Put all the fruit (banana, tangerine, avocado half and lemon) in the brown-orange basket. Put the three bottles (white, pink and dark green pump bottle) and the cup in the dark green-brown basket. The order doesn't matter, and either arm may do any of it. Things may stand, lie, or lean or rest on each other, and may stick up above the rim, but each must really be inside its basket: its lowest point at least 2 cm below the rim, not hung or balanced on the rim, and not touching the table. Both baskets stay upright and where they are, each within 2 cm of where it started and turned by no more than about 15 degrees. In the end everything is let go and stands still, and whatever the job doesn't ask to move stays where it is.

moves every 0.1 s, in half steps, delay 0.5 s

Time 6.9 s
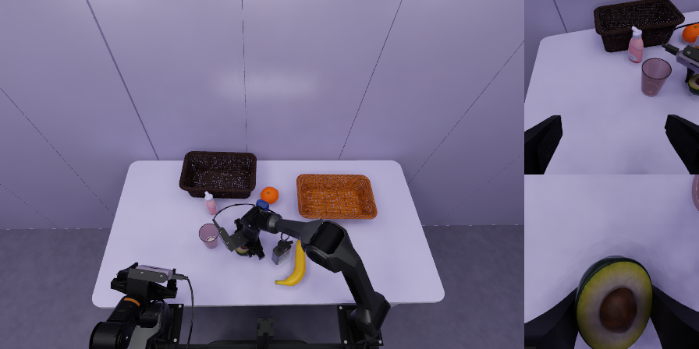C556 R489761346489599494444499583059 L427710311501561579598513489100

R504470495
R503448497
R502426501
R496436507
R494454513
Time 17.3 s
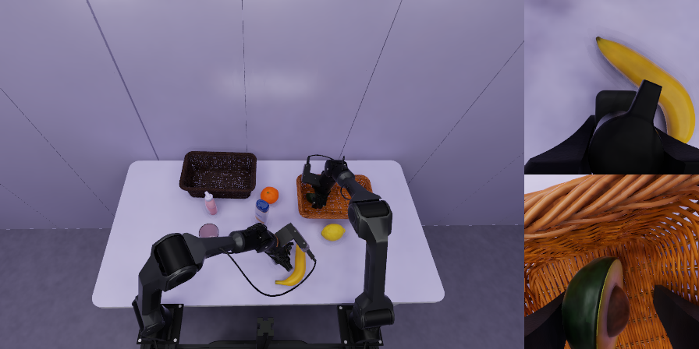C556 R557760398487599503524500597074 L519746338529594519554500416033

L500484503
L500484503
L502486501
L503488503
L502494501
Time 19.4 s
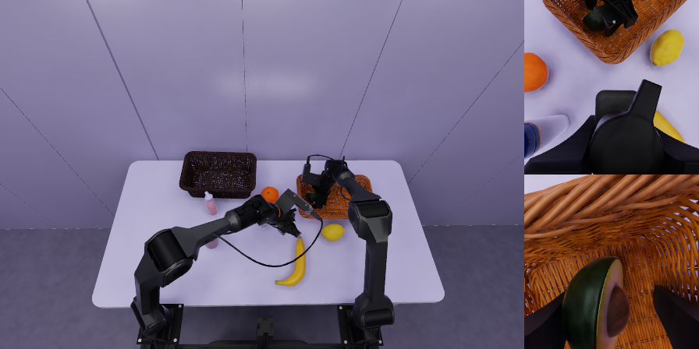C556 R557760398487599503524500597074 L522725358534589532571497430033

L466484571501476498490
L457486569500476503490
L451490566500478503490
L444494563499478504490
L441496560498480506490
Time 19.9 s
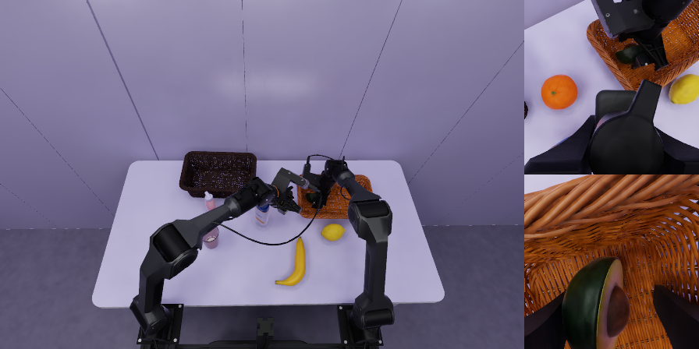C556 R557760398487599503524500597074 L521718373533586539581494442033

L438498557498480506490
L438500557498480506490
L436502556498480509490
L435504555498480509490
L435510552496480507490
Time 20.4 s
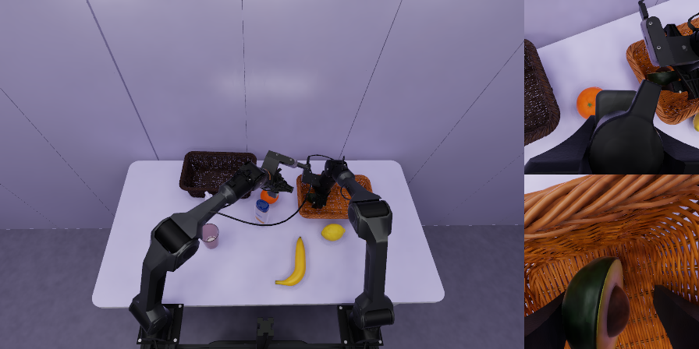C556 R557760398487599503524500597074 L511714388525586545591495458033

L435512552496478507490
L435520552495478506490
L436528550494478508490
L443544546492480506490
L448556542490480505490
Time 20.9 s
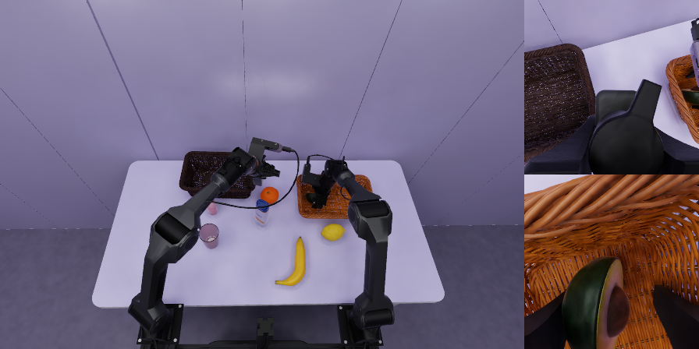C556 R557760398487599503524500597074 L498712399515587547596499472033

L462570536490482502490
L471578531487484500490
L484584525488486498490
L492580522491490498490
L498558514494494498490
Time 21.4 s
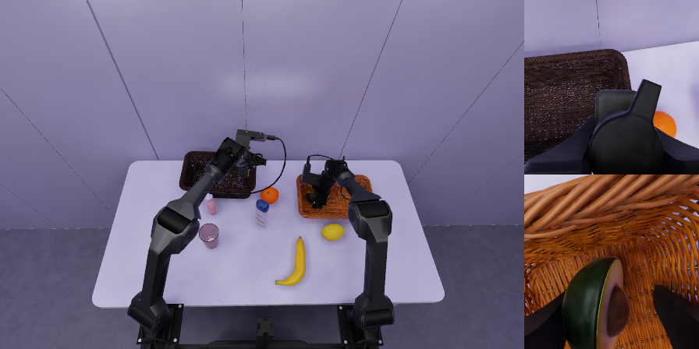C556 R557760398487599503524500597074 L485716409504589545599502487033

L504546511
L506540508500498494490
L506540508
L506538505
L504538501
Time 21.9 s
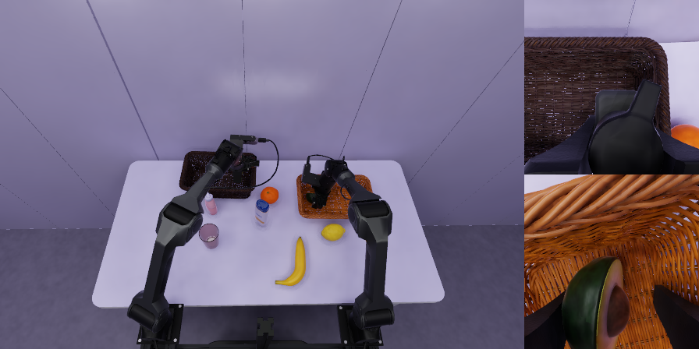C556 R557760398487599503524500597074 L478731414498593538600503497033

L504534501
L504532501
L504532501
L503528500
L503528500
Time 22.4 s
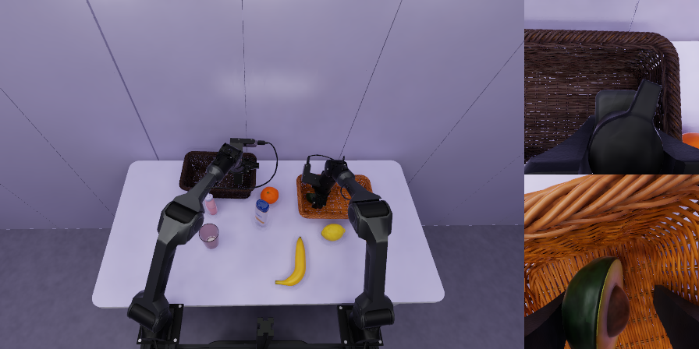C556 R557760398487599503524500597074 L478737415499593538600501499033

L503530500
L503526500
L503522500500500500519
L503518500500500500519
L502516501500500500517
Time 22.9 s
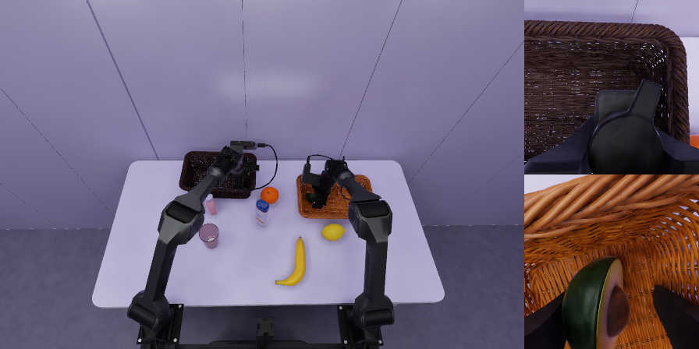C556 R557760398487599503524500597074 L479740415500593537600501499033

L501516498
L500516497
L500516497
L500516494
L498514496
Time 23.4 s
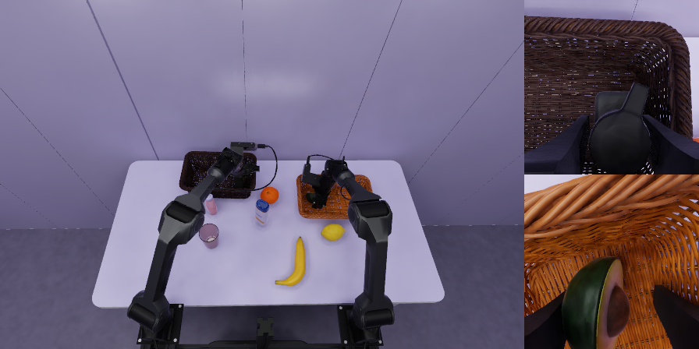C556 R557760398487599503524500597074 L479742415500593538600500499049

L500512497
L501506498
hold
hold
hold
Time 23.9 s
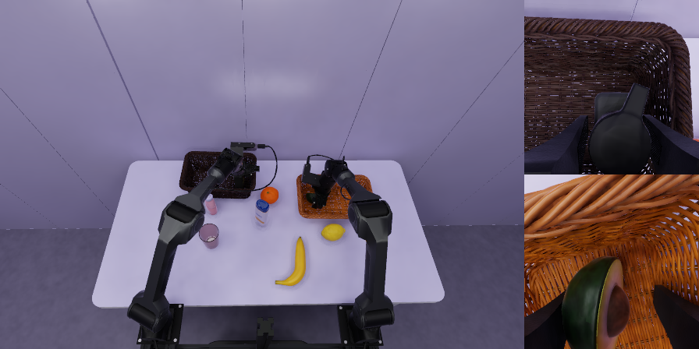C556 R557760398487599503524500597074 L479742415500592538600500499052

R500476500 L500472500
R500452500 L500448500
R497424495501506498500 L500432482497500500500
R495400490501510498500 L500424463494502500500
R490400478501522498500 L499434439492504503500
R486412464500530497500 L501446425490504502500
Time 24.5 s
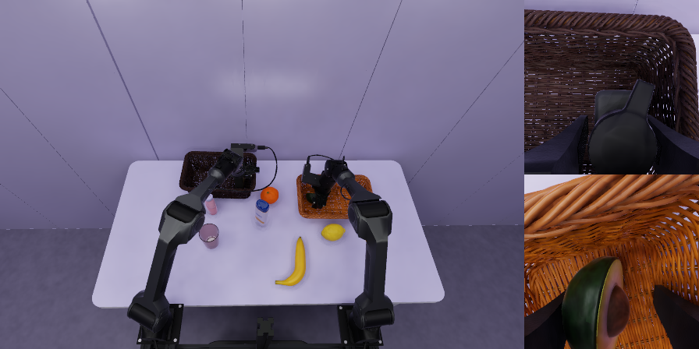C556 R557760398487599503524500597074 L479744415500593537600500499052

R479430448497536497500 L496460415487504502500
R477446438494540495500 L492466414487504502500
R476458432494544495500 L486466415489504501540
R477464431495546493500 L485468413490504499540
R479470429497546495500 L482472413490504499533
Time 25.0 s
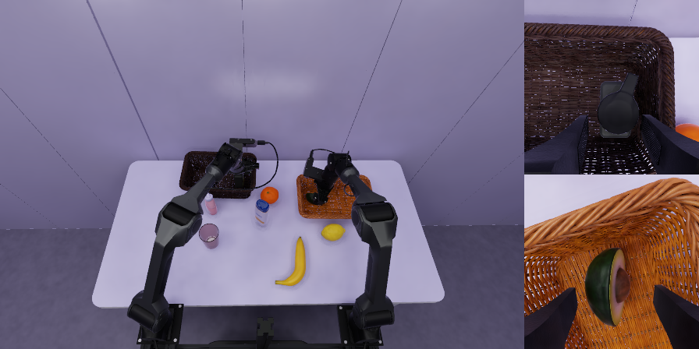C556 R557748396487599503531501595074 L478732411499593536600502499052

R477472431497546495500 L481474415493504499514
R477476431498546496500 L476478417493506499505
R476476432500548494500 L474480420496506499500
R478478434501548496500 L472482421497506497500
R476480435502548494500 L472482421498508496500
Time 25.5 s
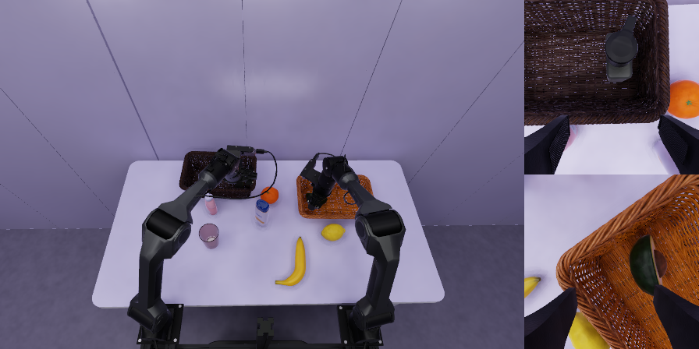C556 R552739382491600501557505582074 L476726394498595530600504496090

R476482435504546495500 L471484423498508496500
R476484435503546497500 L471484423498508496500
R478484434503548497500 L470486424498508496500
R478486434503548497500 L470488424498508496500
R478488434503548497500 L470492424500508497500
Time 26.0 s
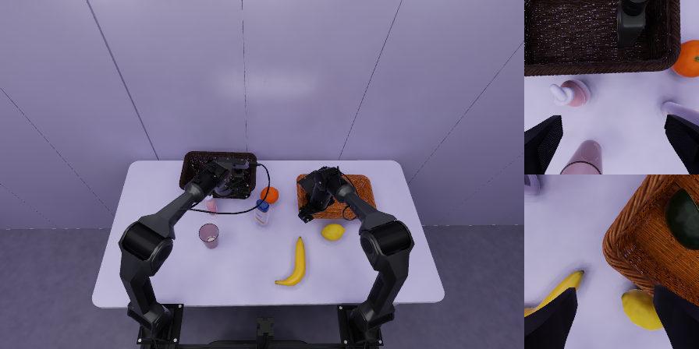C556 R547736366495600498580505560074 L470722378498596526600504493099

R478492434503546497500 L468494423500508497500
R485492459504532498500 L480496449500506497500
R486498464504528498500 L484502454500506497500
R486502467504526498500 L485506456500506497500
R487504466504526498500 L484508454498506496500
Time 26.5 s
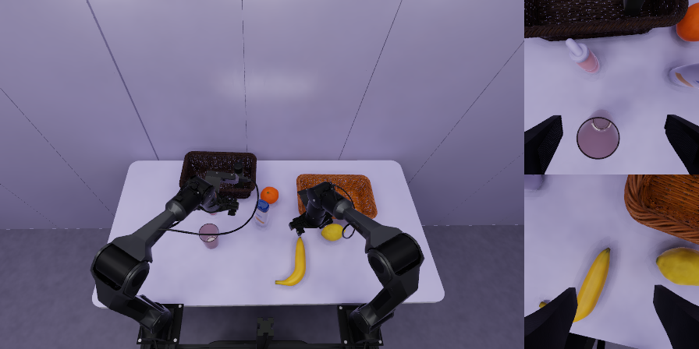C556 R542734351498600498595503531074 L462719362500597525599503489099

R491500477506520500500 L489504467498504496500
R493506489506512500500 L496510480
R497512497506508500500 L498516490
R497514500506504500500 L498520493
R497514500506504500500 L498518493
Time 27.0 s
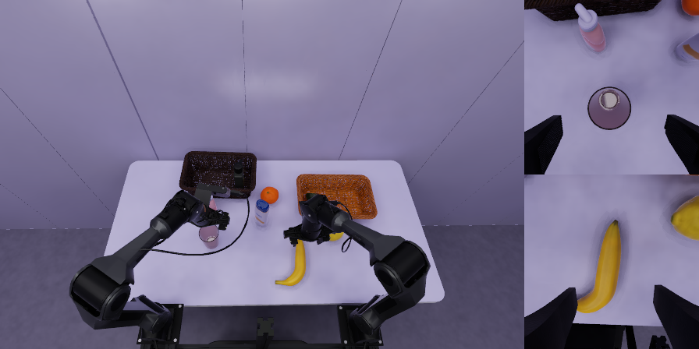C556 R538735340500600496600500508074 L457719351501597525599503485099

R497514500 L498516496503502497500
R497516500 L498516496
R497516500504502498500 L498516496
R500514500 L498512496
R500510503 L498506499
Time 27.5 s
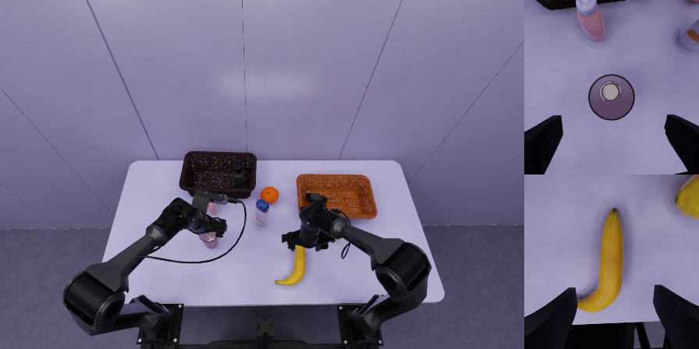C556 R537737337500600497600500500074 L456722347502597524599502483099

R500506503
R499502504
hold
hold
hold
